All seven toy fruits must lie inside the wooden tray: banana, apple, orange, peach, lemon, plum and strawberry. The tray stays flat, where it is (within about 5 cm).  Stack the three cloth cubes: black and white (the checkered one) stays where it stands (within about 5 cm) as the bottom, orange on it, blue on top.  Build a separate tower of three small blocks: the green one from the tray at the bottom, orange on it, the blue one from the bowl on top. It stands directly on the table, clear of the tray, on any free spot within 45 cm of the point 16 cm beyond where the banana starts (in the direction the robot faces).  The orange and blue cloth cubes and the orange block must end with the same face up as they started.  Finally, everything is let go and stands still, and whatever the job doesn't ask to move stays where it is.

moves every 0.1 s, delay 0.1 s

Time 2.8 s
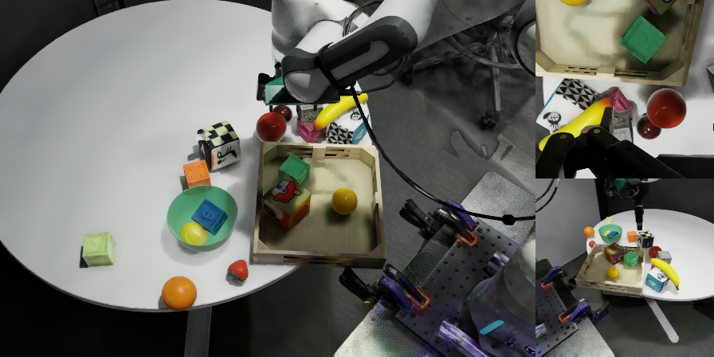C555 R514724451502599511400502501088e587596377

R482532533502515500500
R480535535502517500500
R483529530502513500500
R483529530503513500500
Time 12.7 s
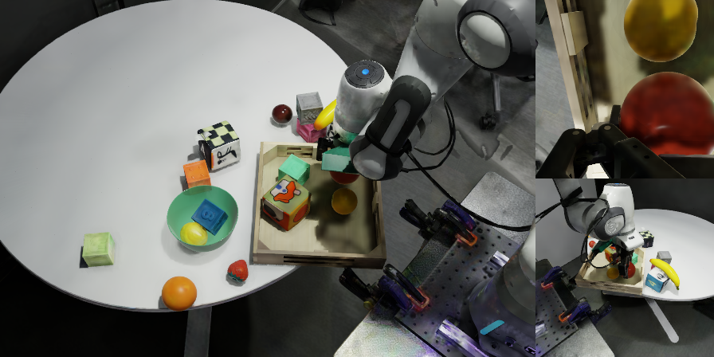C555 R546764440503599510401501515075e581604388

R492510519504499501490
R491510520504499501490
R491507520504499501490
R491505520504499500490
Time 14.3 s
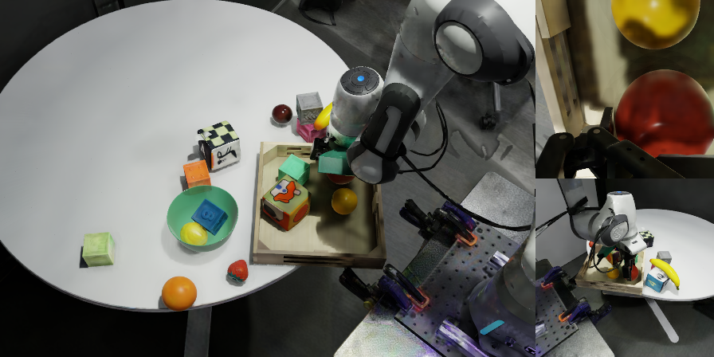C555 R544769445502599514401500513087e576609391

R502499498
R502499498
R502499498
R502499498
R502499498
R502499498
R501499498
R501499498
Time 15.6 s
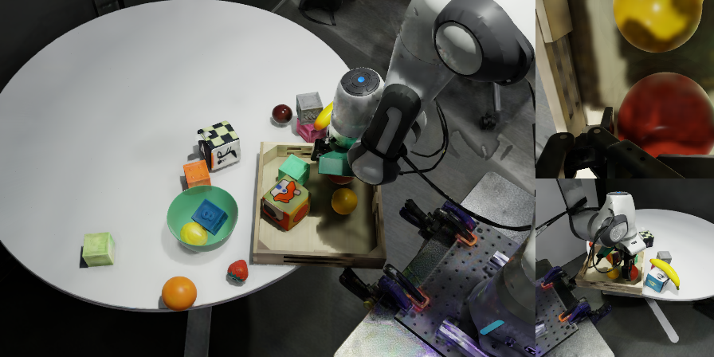C555 R545769444502599514401500514087e577608391

R497443496495487499500
R486438512493481498500
R479438528492478497500
R475452538492480498500
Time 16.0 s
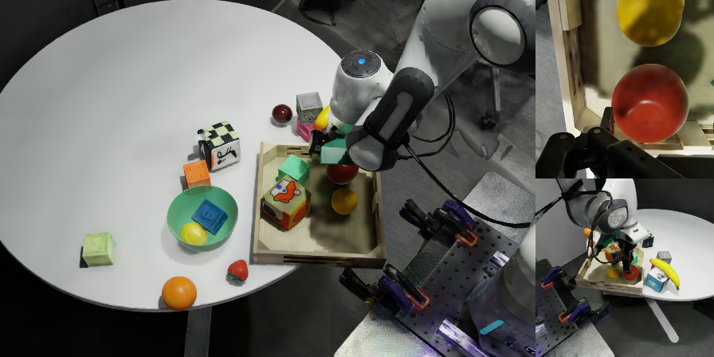C555 R542757444501599511400501502087e584602387

R470468541493483498500
R468482539493485499500
R474494528493489499500
R472500529493489499494
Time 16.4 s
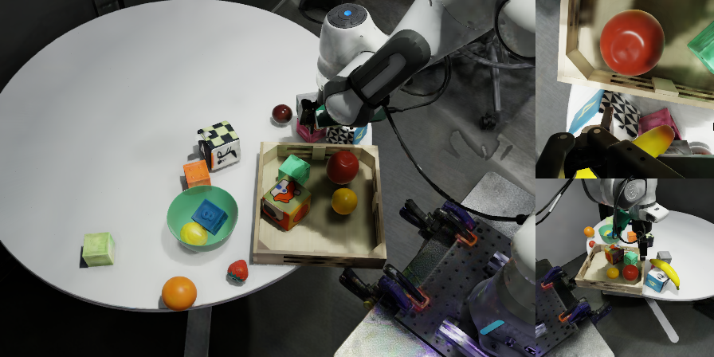C555 R536744455502600508401503487087e589600386

R470502532492489499494
R466501537492488499500
R470502531492490500500
R469502533492490500500
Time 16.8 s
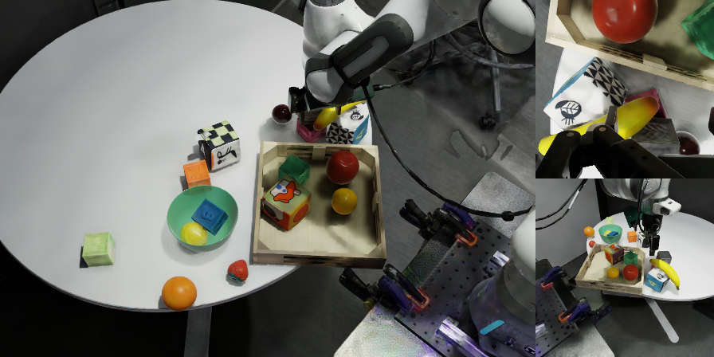C555 R530742464504600505403505477081e587603391

R467502534492489501500
R464501538492488501500
R469502530492491501500
R468506531492490501500
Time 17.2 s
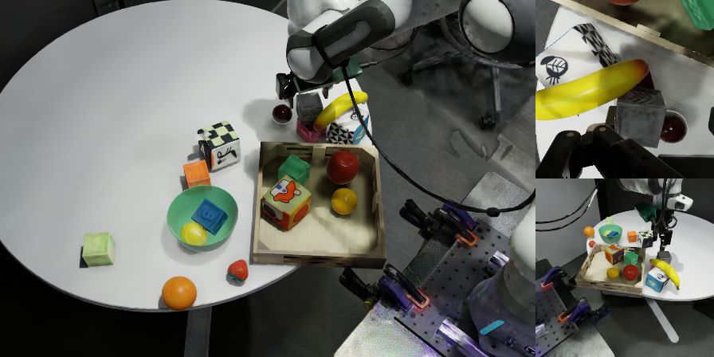C555 R523741473505600503405506468081e584609397

R466510533491488501500
R464511535490486501500
R469511529491489501500
R473518524491488501494
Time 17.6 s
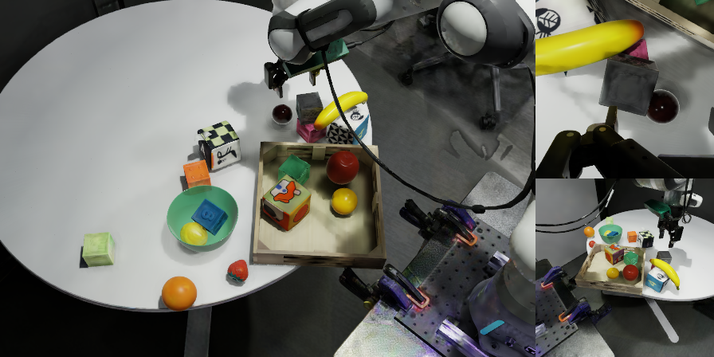C555 R517741482507600499409506458081e580617403

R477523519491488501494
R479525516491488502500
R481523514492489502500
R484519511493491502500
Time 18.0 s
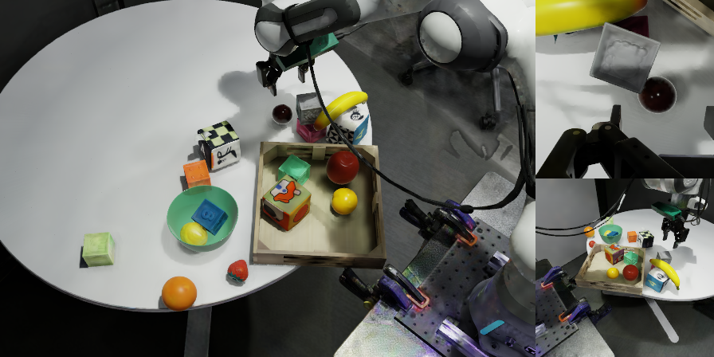C555 R512746487509600495414505450075e576626408

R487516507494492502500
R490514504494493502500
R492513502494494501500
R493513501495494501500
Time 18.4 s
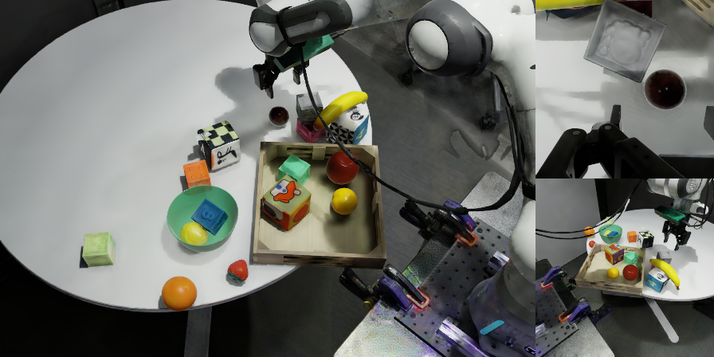C555 R510750490509599493417504445075e575632411

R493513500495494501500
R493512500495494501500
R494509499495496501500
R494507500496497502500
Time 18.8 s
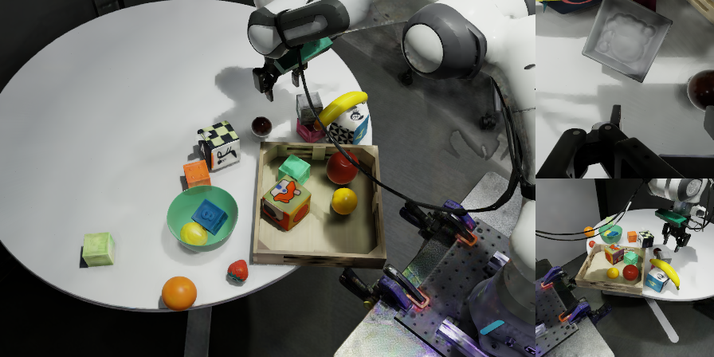C555 R510753490510599492419503442075e574634412

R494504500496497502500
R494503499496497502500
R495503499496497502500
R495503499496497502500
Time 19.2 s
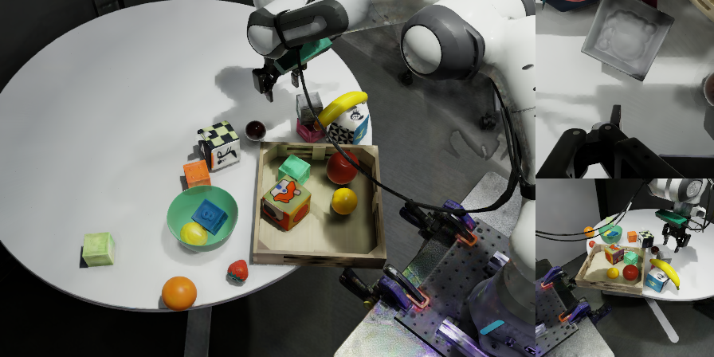C555 R510753490510599492419503441075e574635413

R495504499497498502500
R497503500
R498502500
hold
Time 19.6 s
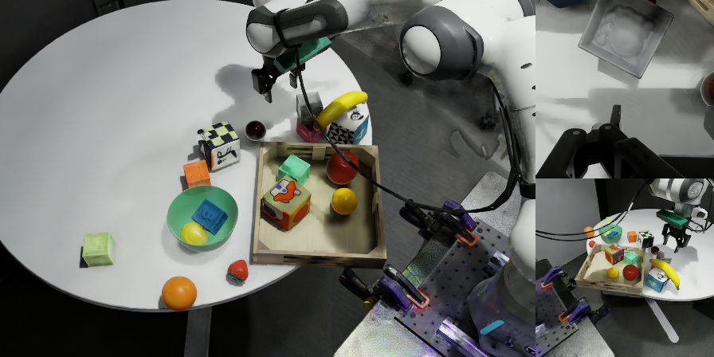C555 R509754490509599490421501439075e574637414

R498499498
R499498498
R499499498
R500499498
